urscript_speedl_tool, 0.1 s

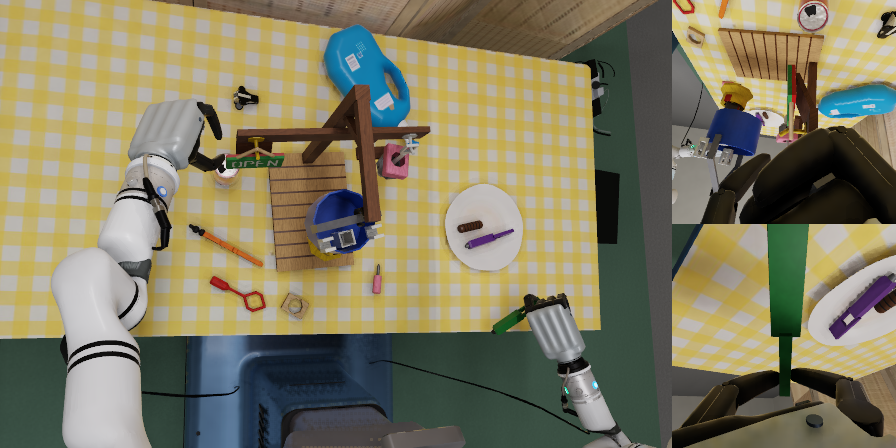R 687 912 -64, 33 79 52, -69 -18 70, 7, tips -7 84 130, -5 116 136, -14 89 85, -32 88 81, -51 93 79. L 7 723 185, 72 69 -2, -8 12 99, 23, tips 13 73 133, 16 119 139, 20 86 84, 37 87 77, 56 94 73. Camera 1032, 25 96 10, 97 -25 0

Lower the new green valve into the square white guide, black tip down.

speedl(in_tool([0.031, 0.180, -0.128, -0.43, -0.52, -0.22]), a=5) # right
rq_move(255) # right
set_thumb([0.000, 0.000, 0.000]) # right
set_index([0.000, 0.000, 0.000]) # right
set_middle([0.000, 0.000, 0.000]) # right
set_ring([0.000, 0.000, 0.000]) # right
set_little([0.000, 0.000, 0.000]) # right
speedl(in_tool([0.000, 0.000, 0.000, 0.00, 0.00, 0.00]), a=5) # left
rq_move(187) # left
set_thumb([0.000, 0.000, 0.000]) # left
set_index([0.000, 0.000, 0.000]) # left
set_middle([0.000, 0.000, 0.000]) # left
set_ring([0.000, 0.000, 0.000]) # left
set_little([0.000, 0.000, 0.000]) # left
